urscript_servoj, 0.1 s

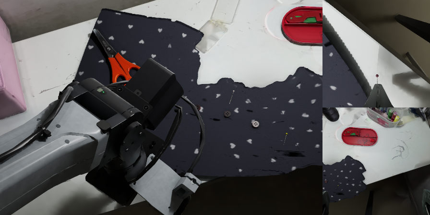R joints -12 77 99 -84 -6 -12, 279 -271 312, 47 1 -88, 3 -100 0, 98. L joints -36 80 41 -52 0 86, 161 113 35, -1 1 -100, -85 53 2, 0. Camera -1 3 708, 38 10 -92, 3 -100 -9
servoj([-0.2099, 1.3524, 1.7212, -1.4580, -0.1131, -0.2167]) # right
rq_move(0) # right
servoj([-0.6273, 1.3971, 0.7193, -0.9127, -0.0055, 1.4982]) # left
rq_move(255) # left

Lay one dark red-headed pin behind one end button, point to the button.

servoj([-0.6282, 1.3822, 0.7371, -0.9382, -0.0055, 1.4967]) # left
